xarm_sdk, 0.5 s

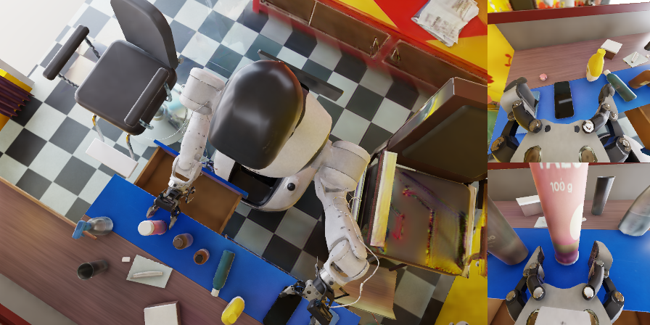R 452 -217 922, 100 7 -7, 7 -100 0, 89. L 452 348 1082, 93 -25 -26, -25 -97 1, 120. Camera 284 68 2112, -17 -10 -98, -49 87 0
right.set_servo_cartesian([451.9, -217.0, 922.1, -178.7, -86.3, 2.6])
right.set_gripper_position(631)
left.set_servo_cartesian([451.5, 347.6, 1082.3, 176.8, -74.9, -11.5])
left.set_gripper_position(850)

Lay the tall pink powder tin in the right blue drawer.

right.set_servo_cartesian([468.5, -214.9, 919.0, -178.7, -86.3, 2.6])
right.set_gripper_position(522)
